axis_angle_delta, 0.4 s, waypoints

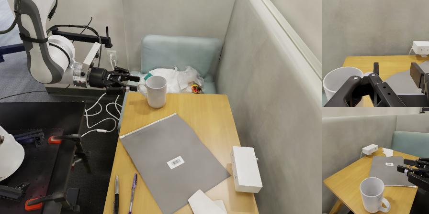R 393 270 190, 98 -16 -14, -16 -99 0, 52. Camera 435 -380 713, 5 70 -71, 100 -8 0

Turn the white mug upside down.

position: 1.0 3.3 -4.9; rotation: -0.22 -0.84 -0.50 22.6; gripper: 5.2
